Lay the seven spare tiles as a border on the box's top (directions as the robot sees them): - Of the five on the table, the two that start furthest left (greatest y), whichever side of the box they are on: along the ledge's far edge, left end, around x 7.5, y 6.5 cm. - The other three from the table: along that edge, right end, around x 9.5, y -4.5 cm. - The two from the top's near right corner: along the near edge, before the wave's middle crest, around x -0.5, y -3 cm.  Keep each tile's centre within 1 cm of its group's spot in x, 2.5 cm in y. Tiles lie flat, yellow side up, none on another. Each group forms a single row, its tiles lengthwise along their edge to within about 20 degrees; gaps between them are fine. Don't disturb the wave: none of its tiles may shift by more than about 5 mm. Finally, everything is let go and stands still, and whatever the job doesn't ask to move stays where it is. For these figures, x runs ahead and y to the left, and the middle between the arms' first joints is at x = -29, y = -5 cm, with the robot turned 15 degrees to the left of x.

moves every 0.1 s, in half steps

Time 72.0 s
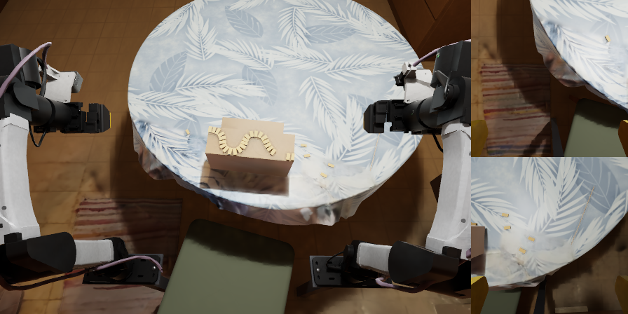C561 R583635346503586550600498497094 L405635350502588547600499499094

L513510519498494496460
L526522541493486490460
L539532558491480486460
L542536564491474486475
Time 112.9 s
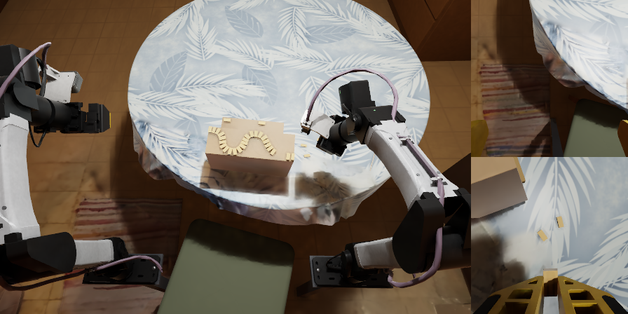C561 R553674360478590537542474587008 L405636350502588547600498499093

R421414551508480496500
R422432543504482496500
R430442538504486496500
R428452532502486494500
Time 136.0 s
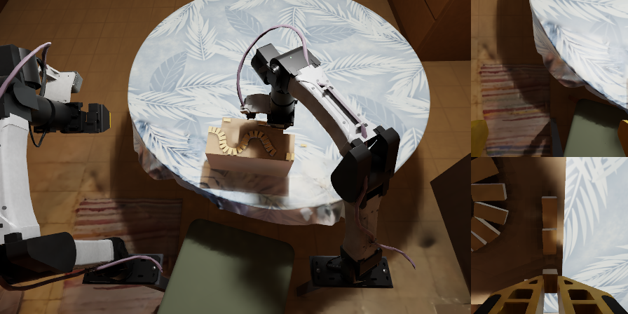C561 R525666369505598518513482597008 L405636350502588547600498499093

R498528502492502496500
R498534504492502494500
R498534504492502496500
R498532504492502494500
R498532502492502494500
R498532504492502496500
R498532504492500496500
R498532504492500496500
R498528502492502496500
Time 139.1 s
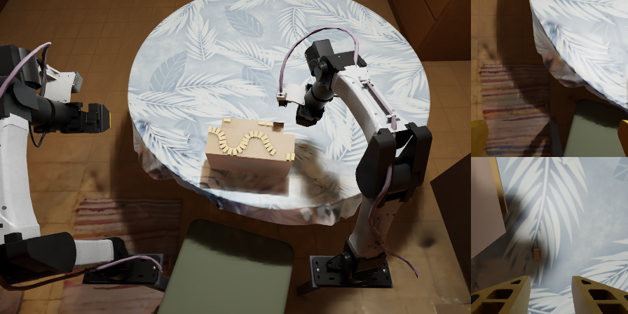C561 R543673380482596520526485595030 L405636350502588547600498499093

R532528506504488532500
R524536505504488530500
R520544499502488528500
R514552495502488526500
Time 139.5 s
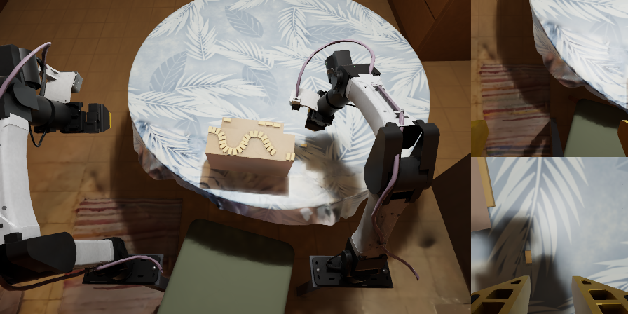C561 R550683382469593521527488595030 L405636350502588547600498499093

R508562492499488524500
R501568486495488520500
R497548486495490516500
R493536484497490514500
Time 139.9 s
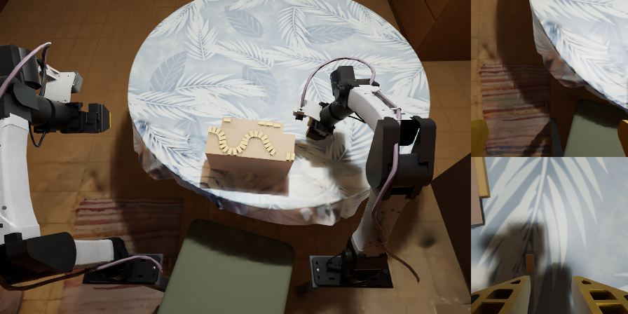C561 R552695381462591517525492596030 L405636350502588547600498499093

R491526488501492512500
R491526486499492510500
R493526486496494508500
R493520488498494508500
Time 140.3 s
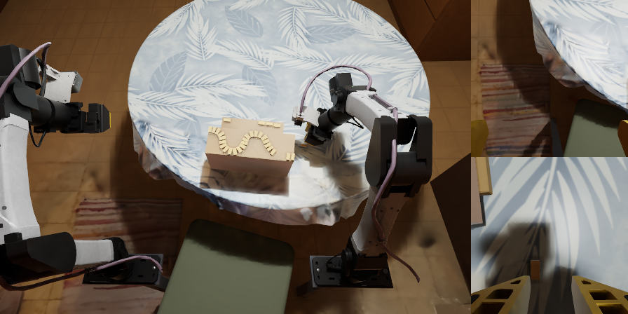C561 R551700380459590515523494597030 L405636350502588547600498499093

R495514490500494508500
R496512492500494508500
R496512492498496508500
R496512492498496508500
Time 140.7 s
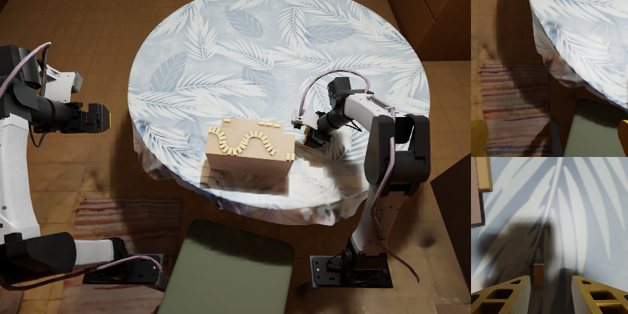C561 R551703379459590514522495597030 L405636350502588547600498499093

R496510492498496508500
R496504494500496506500
R498500496502496506500
R498496496502496506500
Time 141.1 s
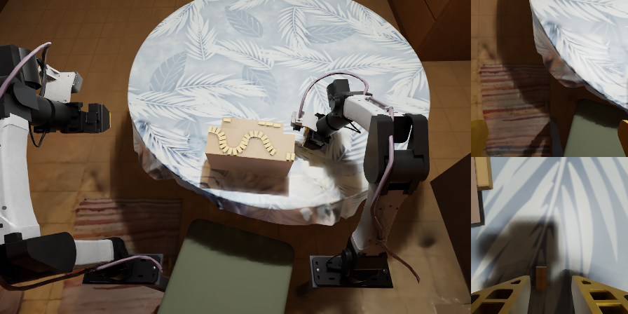C561 R550705378458590513522496597030 L405636350502588547600498499093

R498494496502496506500
R498494496502496506500
R498494496502498506500
R498492498502498506500
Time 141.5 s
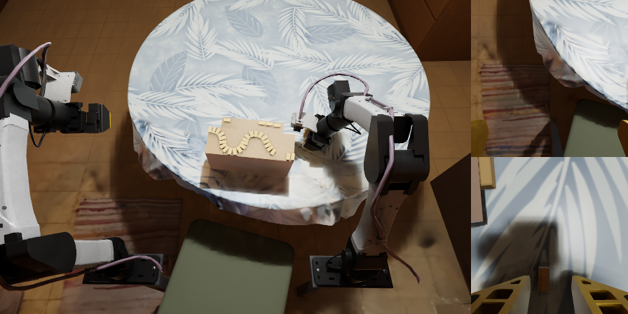C561 R550705378457589512521497598030 L405636350502588547600498499093

R498492500
R498490502
R500492502
R500492502
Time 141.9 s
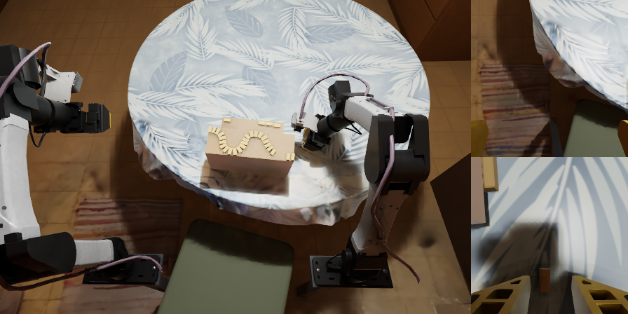C561 R550705378455588512521497598030 L405636350502588547600498499093

R500494502
R500494502
R500494502
R500494502
R500494502
R500494502
R500494502
R500494502
R500494502
R500496502
hold
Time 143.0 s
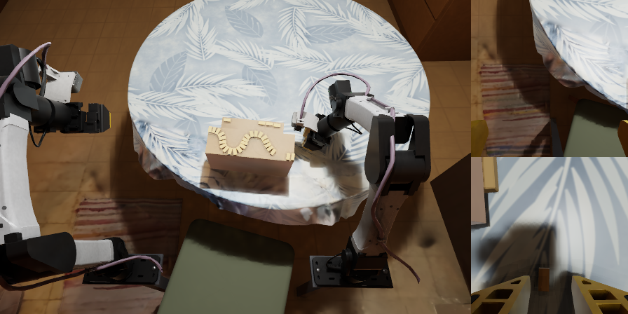C561 R550704378455588513521496598030 L405636350502588547600498499093

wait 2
R502510498496502498500
R504518494494504498500
R506524492492504498500
R505528490492504498500
R505534490490502499500
R505540488488502499500
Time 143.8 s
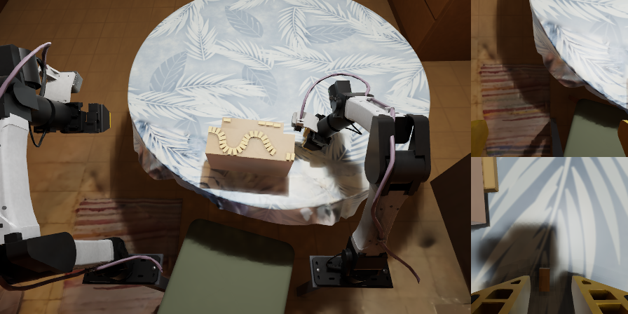C561 R550705378455588513521496598030 L405636350502588547600498499093

R505544488486502499500
R505548486486502499500
R505548486486502499500
R505542486486502499500
R503540488488502499500
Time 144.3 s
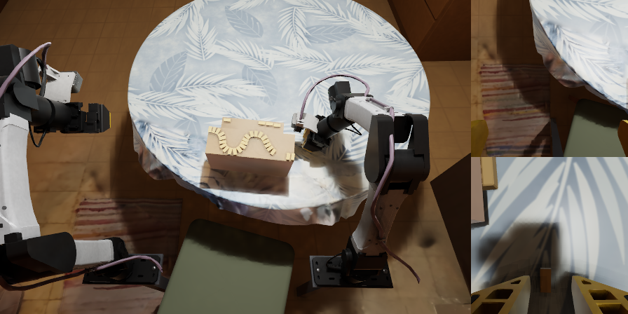C561 R550706377455589512521498598030 L405636350502588547600498499093

R503540488488502499500
R503540488488502499500
R503540488488502499500
R503532490490502499500
R504518494
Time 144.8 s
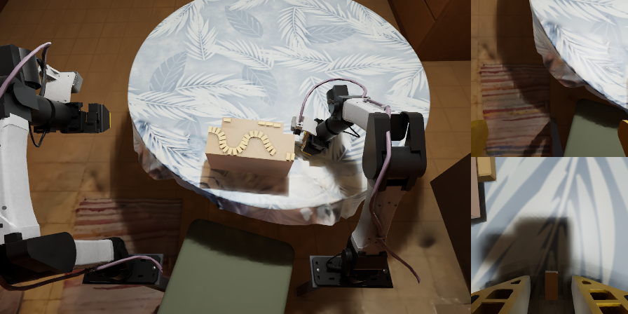C561 R550710376455589508522502598030 L405636350502588547600498499093

R504508496
R504508496
R504508496
R504508496
R504508496
R504508496
R504508496
R504508496
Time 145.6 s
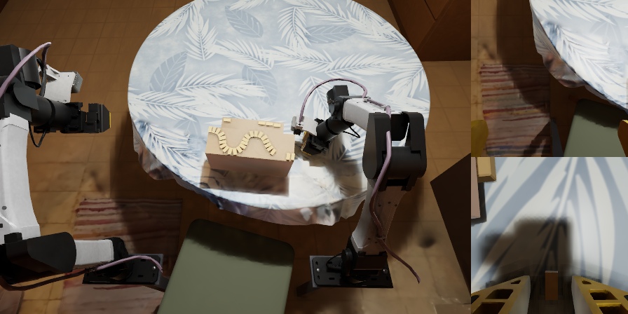C561 R550710376455589508522502598030 L405636350502588547600498499093

R504508496498500498477
R504508496498500498477
R502506494496500498491
R500506492
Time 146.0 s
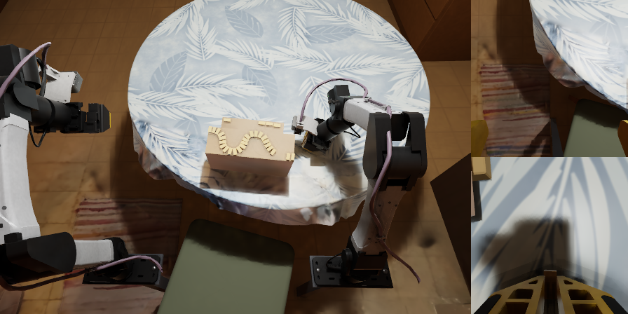C561 R551710377455589509523501597007 L405636350502588547600498499093

R500506494
R500506496
R498480502506500498500
R499454510514500499500
R499434512520500499500
R499412516526500498500
R494380532532498500500
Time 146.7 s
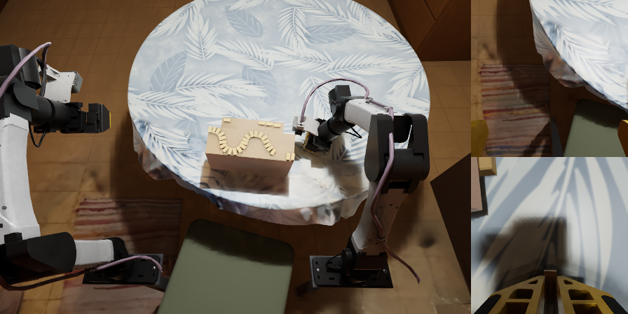C561 R552709376457590510523500597007 L405636350502588547600498499093

R487356547538498504500
R473336558544496503500
R475358556540496504500
R465344554540496506500
